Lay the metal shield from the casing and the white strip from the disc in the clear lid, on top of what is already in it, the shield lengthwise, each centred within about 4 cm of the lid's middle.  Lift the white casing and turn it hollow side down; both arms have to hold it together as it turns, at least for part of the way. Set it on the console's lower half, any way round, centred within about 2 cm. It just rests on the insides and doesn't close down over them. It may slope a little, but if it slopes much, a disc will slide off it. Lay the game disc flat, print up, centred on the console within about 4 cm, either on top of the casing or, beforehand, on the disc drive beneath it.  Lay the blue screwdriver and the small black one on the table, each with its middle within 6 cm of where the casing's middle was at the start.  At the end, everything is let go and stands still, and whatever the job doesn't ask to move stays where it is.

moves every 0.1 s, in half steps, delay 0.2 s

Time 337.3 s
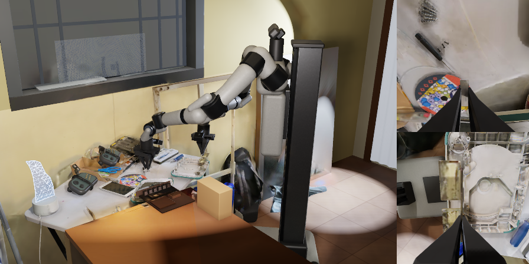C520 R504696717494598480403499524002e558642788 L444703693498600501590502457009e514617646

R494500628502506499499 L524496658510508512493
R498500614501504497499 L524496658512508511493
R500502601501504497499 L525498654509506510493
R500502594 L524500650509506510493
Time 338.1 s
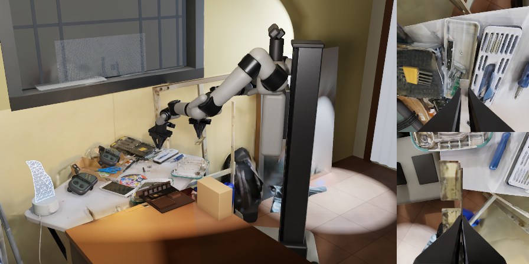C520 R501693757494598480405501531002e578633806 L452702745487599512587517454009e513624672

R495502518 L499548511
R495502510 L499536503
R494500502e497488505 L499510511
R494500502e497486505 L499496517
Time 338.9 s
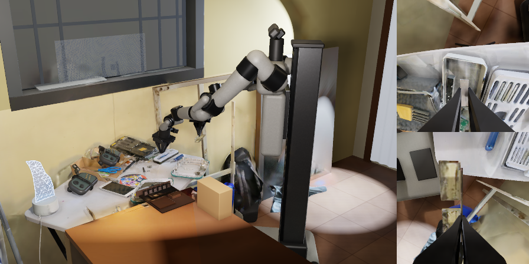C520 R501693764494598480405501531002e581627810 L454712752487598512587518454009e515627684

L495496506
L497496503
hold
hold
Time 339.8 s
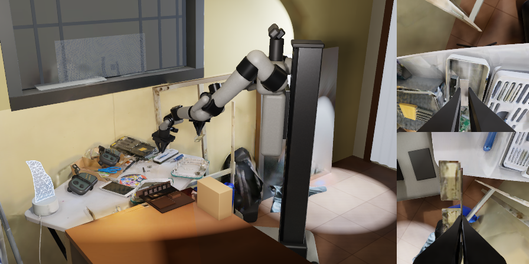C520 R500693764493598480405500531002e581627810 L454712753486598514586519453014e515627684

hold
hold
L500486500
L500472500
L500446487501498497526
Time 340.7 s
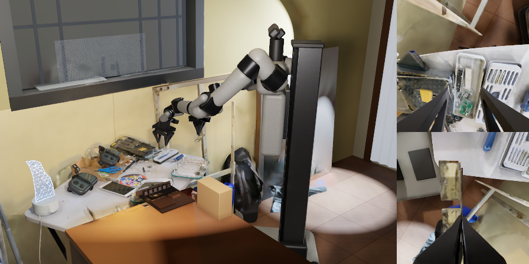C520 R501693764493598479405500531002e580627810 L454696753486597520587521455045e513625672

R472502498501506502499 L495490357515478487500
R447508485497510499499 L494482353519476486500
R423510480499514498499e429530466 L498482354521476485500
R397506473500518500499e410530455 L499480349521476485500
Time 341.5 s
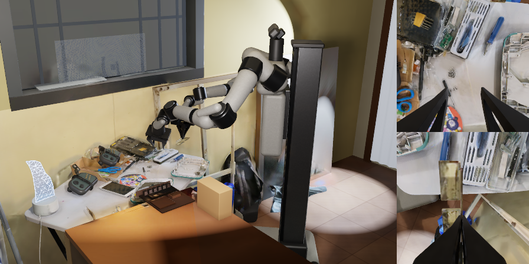C520 R477696761490598482411499545002e561633799 L455685706495589545598514484045e524621628

R408506468500514500499 L506476345524476484500
R417516469500512500499 L508480364521480485500
R425524469500510500499 L507488382515482487500
R452538479 L508494420511488488500
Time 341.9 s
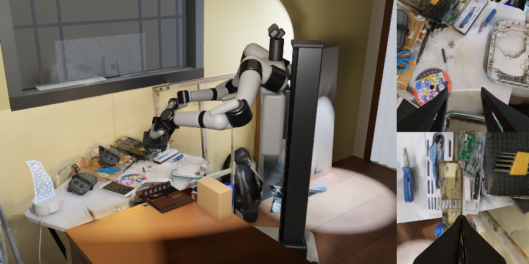C520 R457699757489598483417500556002e545637786 L455678674495579561600504502045e536613612

R479546488 L505496450506494492500
R492538496 L503498476
R502536499 L501498491
R500518500 L503498495
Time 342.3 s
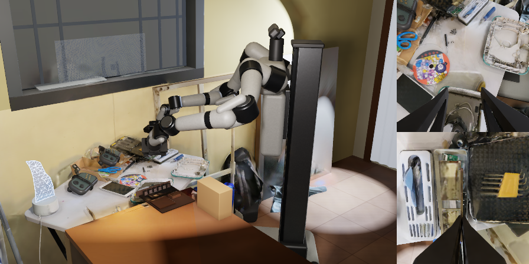C520 R450707754488598483419500558002e539638777 L456677664496576565600499508045e540609608

R496502499 L502498493
R496496499 L500500494
R496496499 L501500496
R496500501
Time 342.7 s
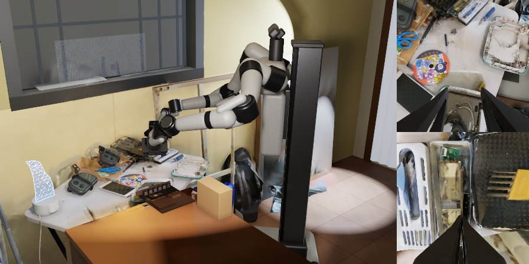C520 R451710754489598482419501558002e539640776 L456677663496576565600499508045e540609608

R496500501
hold
hold
hold
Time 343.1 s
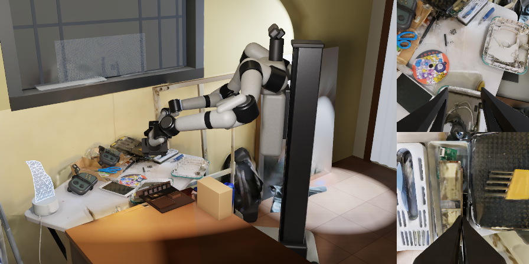C520 R451710755488598483419500559002e539640776 L456677663496576565600498508045e540609608

hold
hold
hold
R500500500498500501514 L501498497506494498500
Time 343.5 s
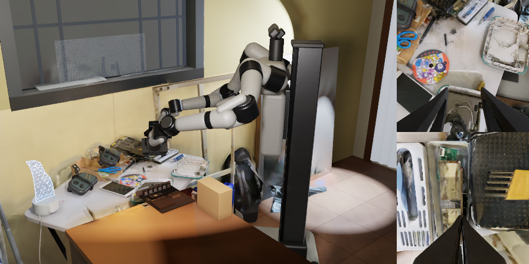C520 R451710755488598483419500558002e539640776 L456677663496576565600498508045e541609607

R500500500500500500511 L504496492511490495500
R500486500500500500509 L507496483520482490500
R501472502 L507494477529476485500
R510454480498496501521 L509498470532472482500
R521444460496492501521 L512500471531470480500
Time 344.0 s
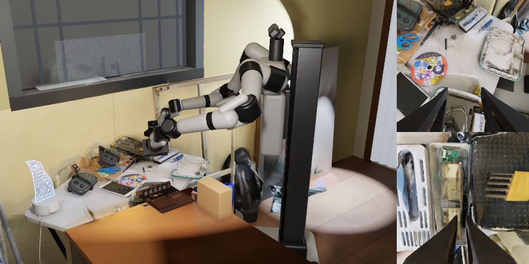C520 R451709754487598483419499558012e539639777 L457675662495567574598491515045e542608606

R539466417494482502512 L513496473531470480500
R553488389492478502500 L512496471532470482500
R564502375490476501500 L511498469531470480500
R564508377490476501500 L514502471531472480500
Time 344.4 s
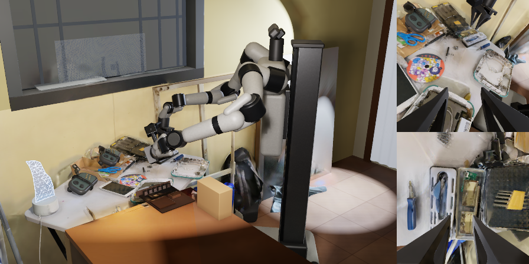C520 R454699742486597480414498550031e541638779 L459673657487548586591472530045e545607604

R559504379490478501500 L517502474531472480500
R555496374490476503500 L517500474531472480500
R547500389493480504500 L517500474531474478500
R542504405493482504500 L518498476531476480500
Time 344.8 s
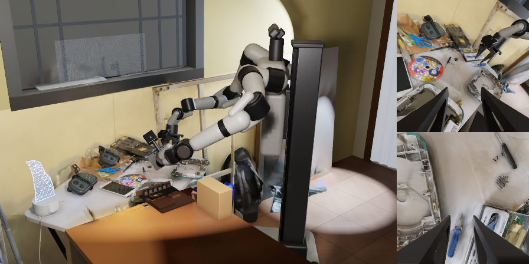C520 R469700714491595471405500532031e543643775 L461671650471527592577450539045e549605603

R523516447496492501500 L514500483522482485500
R509524476 L511504488515488489500
R499518496 L506502498509494495500
R501508502 L507504502
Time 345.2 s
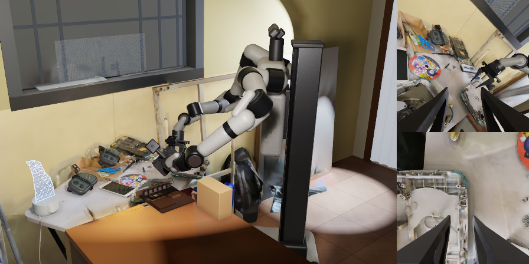C520 R474702701492594467403500524031e543646771 L462670646461515591566435539045e550603602

L508506504
L506504505
L504504507
R496500501 L504504507
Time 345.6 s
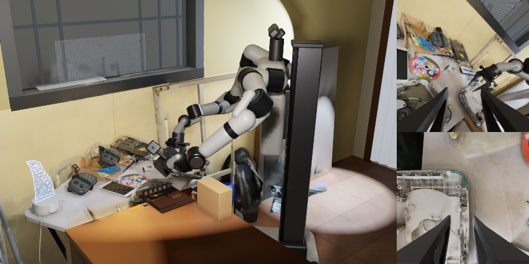C520 R475704701492594467403500524031e544647770 L463670646460514591565435539045e550603602

L503504503
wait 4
R496506501
R494514500
R494526502
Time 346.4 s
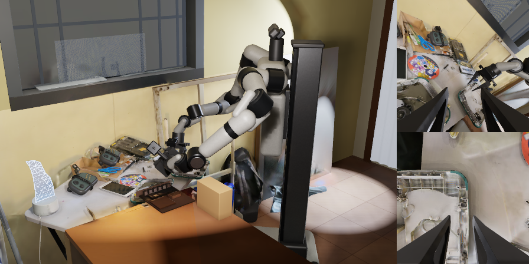C520 R474704701492594467403500524031e544647770 L463670646460514591565434538045e550603602

R496532501
R501528502
R501520502
R498510501
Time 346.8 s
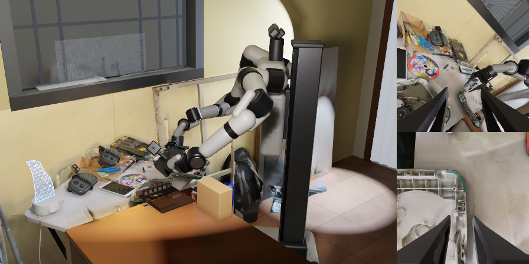C520 R474709701492594467403500524031e544648768 L463670646460514591565434538045e550603602

R499506503
R501504504500500500469
R501504504500500500469
R499502504500500500483
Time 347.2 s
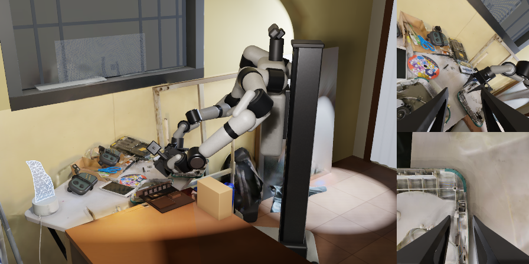C520 R473710700491594467403499524018e545649768 L463670646460514591565434538045e550603602

R501504504500500500493
R501502504
R501502504
R501502504
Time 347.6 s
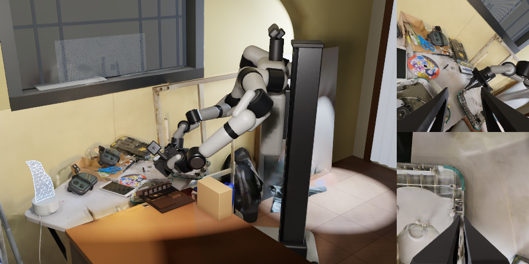C520 R473710700491594466403499524005e545649768 L463670646460514591565434538045e550603602

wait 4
R501488502
R501474502
R500454500
R500436494
R500414487
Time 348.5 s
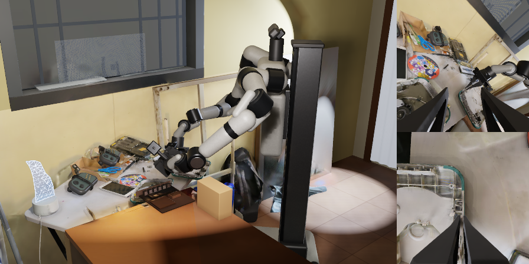C520 R473707703490594467403499525004e544648770 L463670646460514591565434538045e550603602

R501402489
R480394498498502501499
R463392501497506503499
R432404509492514507499 L502500514503496497500
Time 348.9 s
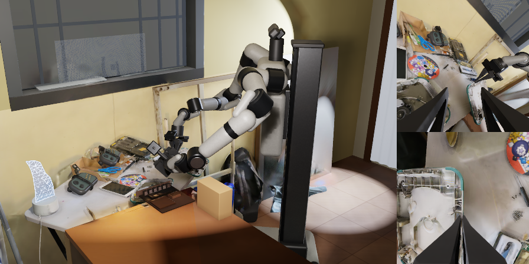C520 R472691702490594467403499526002e540642772 L463670646460514591565434538045e551603602

R406412513488518510499 L504502526507494496500
R398428515488520508499 L508504558518486490500
R402438514490520507499 L507504577527476487500
R400434508488518510499 L518508612538470480500
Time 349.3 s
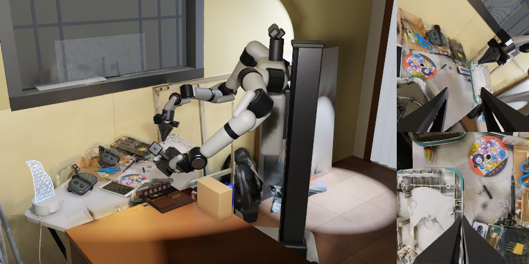C520 R455676709480592465408495539002e534636770 L464671651456511589560430538045e551604602

R395428508487518512499 L519512628543466476500
R398430509489518512499 L521510640547464475500
R407436504491516511499 L518510639547462477500
R434448496493510511499 L517510620542468479500
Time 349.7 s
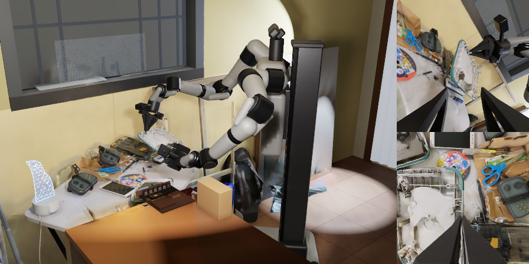C520 R438668714471588463415494552002e529632765 L467673672439497580543415529045e552610603

R455456491494506508499 L514508605538472482500
R479474488 L506504567526480488500
R489480487 L503502543517488493500
R496484487 L501500516505494496500
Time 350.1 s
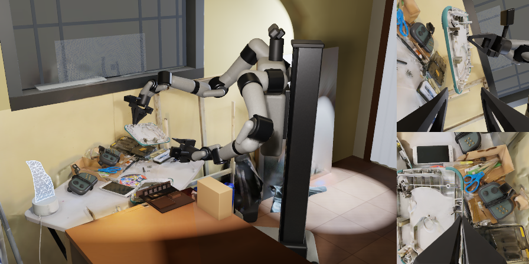C520 R426661716465586462420493560002e524628759 L471674696422486562525404510045e554628609

R496482487 L497500503
R496482489
R496484489
R497488490
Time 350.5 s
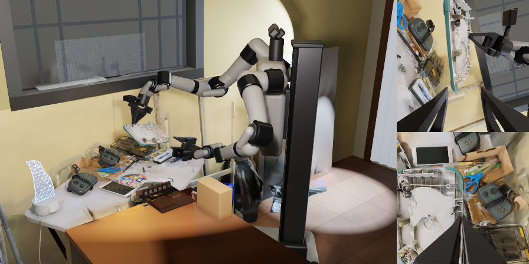C520 R426661716465585462420493559002e524627758 L471675698421487560523403508045e554633611

R498492492
R499494496
hold
hold
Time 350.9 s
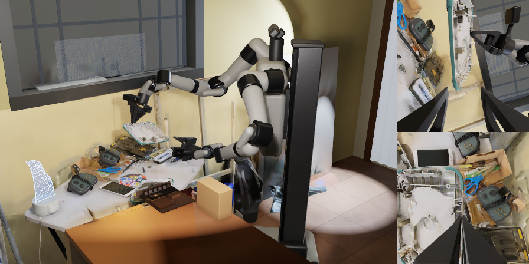C520 R425659715464585461420493559002e523627758 L471675698421487559523403508045e554633611

hold
L490502503
L482504508
L460512521
L440514529
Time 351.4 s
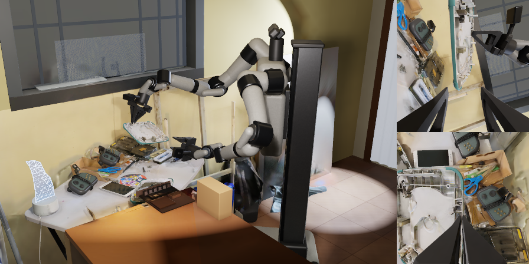C520 R425659715464585461420493559002e523627758 L470676699420487559522403509045e553635613

L439506532
L451500532
L461496529
L466494525
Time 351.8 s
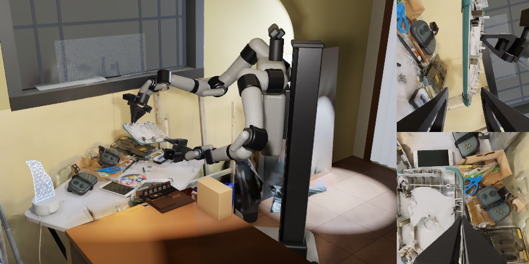C520 R425659715464585461420493559002e523627758 L460679703420487558522403509045e550640618

L472490524
L477494520
L487496512
L495496504
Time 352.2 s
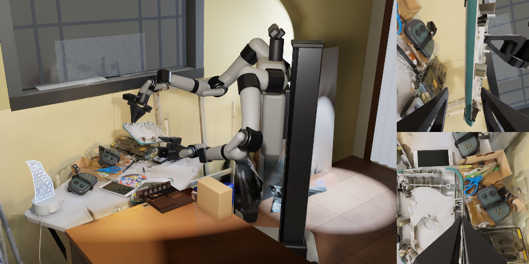C520 R425659715464585461420492559002e523627758 L453678708420487558522403508045e547643622

L498498501500502500460
L500500500500502500460
L500500500500502500470
L500500500500502500491
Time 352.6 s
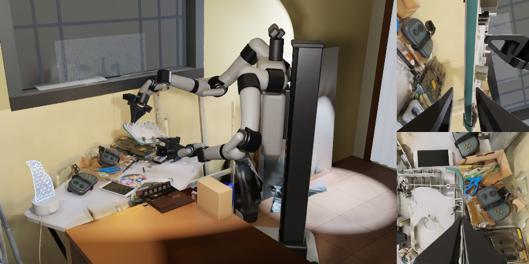C520 R425659715464585462420492559002e523627758 L453678708420487559522403508010e546644623

L499500498500500500492
L499500498500500500492
hold
hold
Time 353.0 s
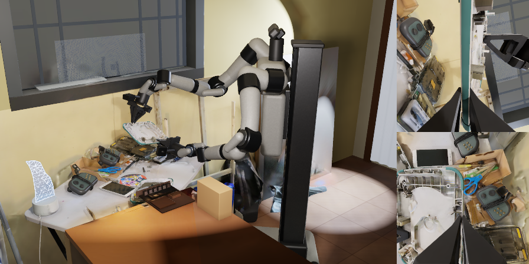C520 R425659715464585462420492559002e524627758 L453677709421486559522403508009e546643623

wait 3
R502500499499500503499 L497500499497500503492
R503498501495500504499 L497502497495500506492
R503496503488500510499 L494506494488500510492
R506496505484502516499 L493508490481500514492
R508496506477502522499 L489510487477502520492
R511496507472502525499 L488510483472502524492
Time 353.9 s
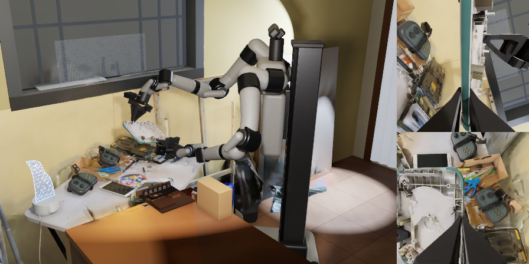C520 R425657716458580457421490560002e527633759 L452677708422485561530406514009e545643623

R512498511467502529499 L486510481467502529492
R514500512466502532499 L486508481466500532492
R517502516463504535499 L483508480463502535492
R520502517459504536499 L483502480459502536492
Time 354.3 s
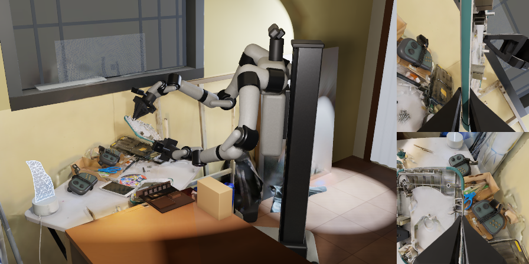C520 R427655717442558443424487563002e538648759 L448677704427482566549419532009e542641624

R521504519458506538499 L481498479458502538492
R520504517456506539499 L478492477458502540492
R521504519456506539499 L479488479458502540492
R519508519458506538499 L482488483458502538492
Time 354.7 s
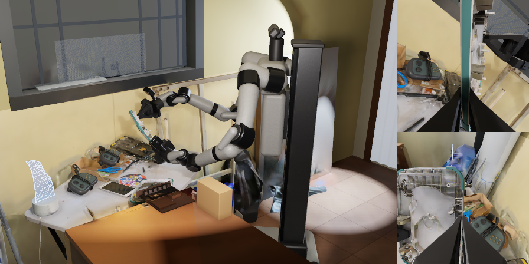C520 R430654721430522432429486569002e552661753 L445677701434483573569448550009e539639625

R518510517461506535499 L482484483461502535492
R516510516463506535499 L483484484463502535492
R514510512466504532499 L486482488468500531492
R512508513469504527499 L488484489471500528492
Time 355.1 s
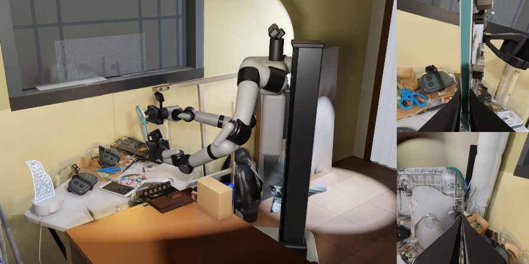C520 R434654724427483434435487575002e559666745 L442674698440487579580483558009e535635625

R511506509476502522499 L491482490478500524492
R511506507481502519499 L491484492481502521492
R508506504487500512499 L494490494488500514492
R505504503492500509499 L494490494492498509492
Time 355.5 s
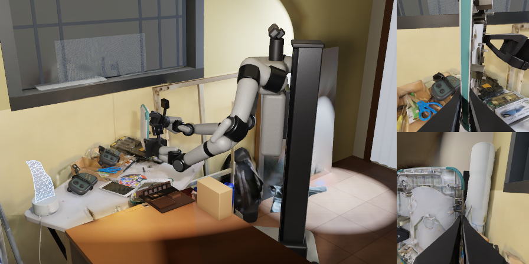C520 R436656727430460441439491578002e557665741 L441672697443492582582506558009e533633625

R503500501497500505499 L494490495497498505492
L496492495
L497494497
R504504499 L497494497
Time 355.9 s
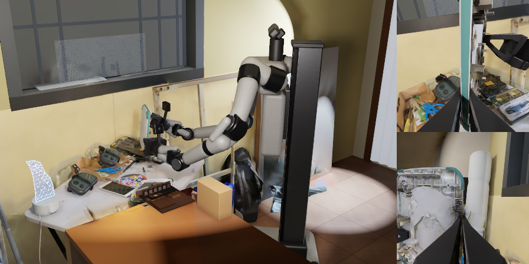C520 R436656727431456442439492579002e555664740 L441671697443493582581511557009e533632625

R503504501 L497494497
R503502501 L497496497
L497496497
L497496497
R503502501500500500529 L497496497
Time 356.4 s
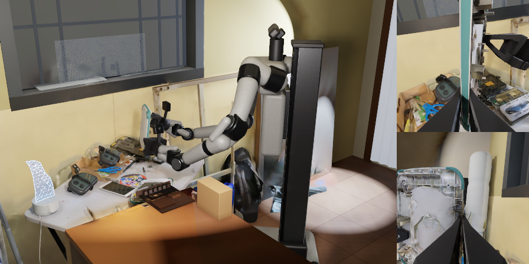C520 R436656727432456442439491579002e555664740 L441671697443492582581511557009e533632625

R503502501500500500529 L497496497
R501504502499500498521
L504500505
L504500505
L503500503
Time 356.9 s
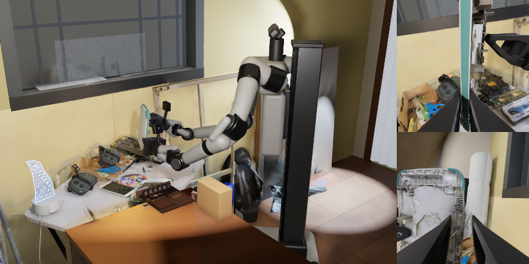C520 R436656727432455442439491578029e555664740 L440671696442492581580511559009e532631625

L503502503
R509508508
R518514517
R529528531510498486500 L504500492495496504492
R533540540523496474500 L508498485490492507492
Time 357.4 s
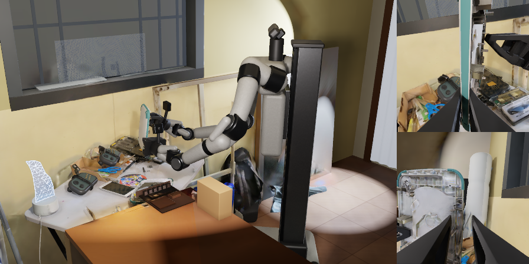C520 R438656728432455442439491579029e558665742 L440671696442492581581511558009e533631624

R532538540532496469500 L514496471481484514492
R523538535533496465500 L518496465476482518492
R520536536535496464500 L518492459475480520492
R520534538537496463500 L517492455475478520492
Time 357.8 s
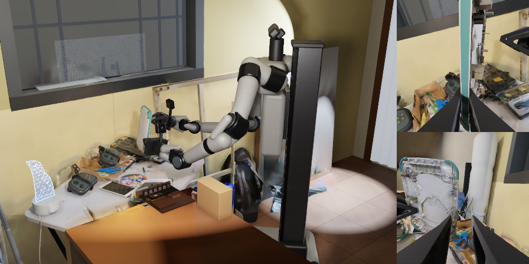C520 R443663735428480434434491575029e567668749 L442670691435496576573525564009e534628621

R521536540539496463500 L519494452473476521492
R521532540539496463500 L520496450471474520492
R522530543540494460500 L519496454472476519492e556518459
R521526546540494460500 L518498459476480516492e582556460
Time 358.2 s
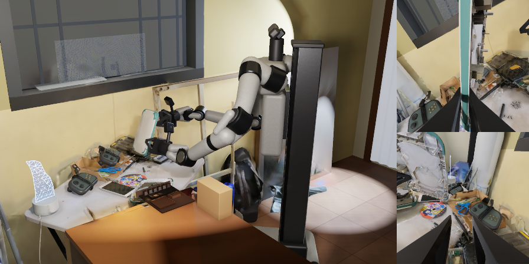C520 R447669742428512432430492571029e571668758 L444668683425497566559544568009e537624616

R522530550543492457500 L528520462480482508492
R526532549546492454500 L539544471480486502492
R525528547546490454500 L528526470482484508492e567550492
R524526549547492456500 L516502466481482512492e564548497
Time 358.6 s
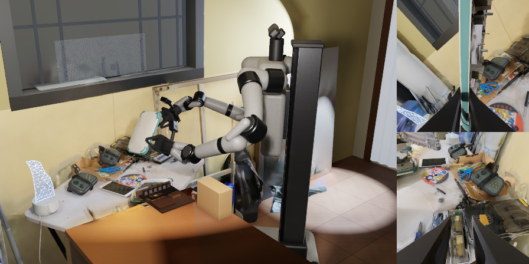C520 R453678753444556439425496566029e568661774 L448667675416498555542562566009e551630610

R515518541534494468500 L525512465478482511492
R509512529523496478500 L530520463474482510492
R505506515512500490500 L532520442464476513492
R503506503505500496500 L534514429459472517492e586544515
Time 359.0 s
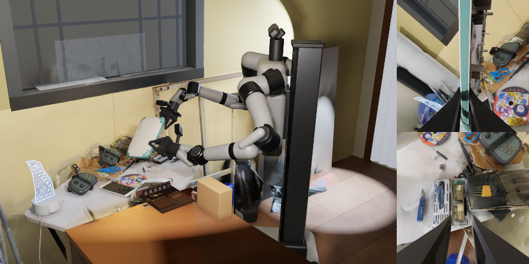C520 R456681759461579452421499562029e562652786 L450666667411496546528575560009e562638609

R501502502 L542526413452470515492e588530512
L549544401446470508492
R501504502 L551552394442474501492
R501504502 L548550393441476498492e566498504
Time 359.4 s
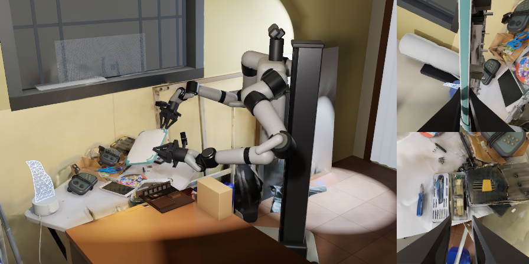C520 R456682760464581454421500562029e561650788 L457669648403498526507595532009e578643610

L536560426456484499492e545516517
L528578447474486498492
L515566474489492499492
L499530490495496504492e505532528
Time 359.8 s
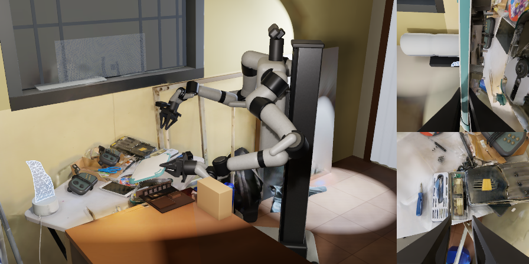C520 R456682760464582455421499562029e561650788 L464682632401506514506600501009e587644611

L494504502
L497500503
L501502504
hold
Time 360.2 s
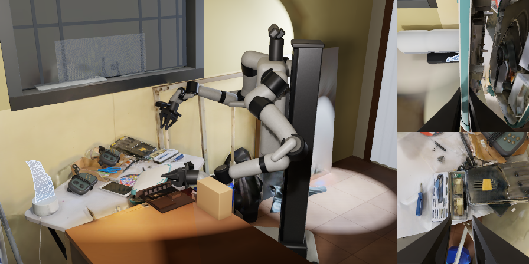C520 R456682760464582455421499562029e561650788 L464685630401505512504600499009e587648615

L501502504
L501504504
hold
hold
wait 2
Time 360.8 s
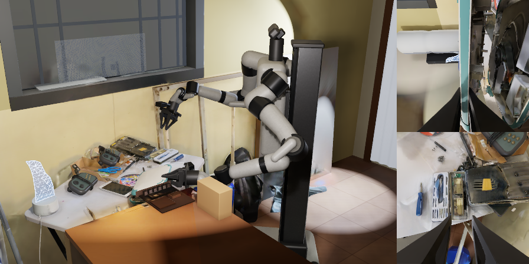C520 R457682760464582455421499562029e561650788 L464686630401505512505600499009e587649615

L495508497500504500492
L490518495500510500492
L487522493500510500492e491526524
L487522493501508502492
L492524496
L496522495e498530534
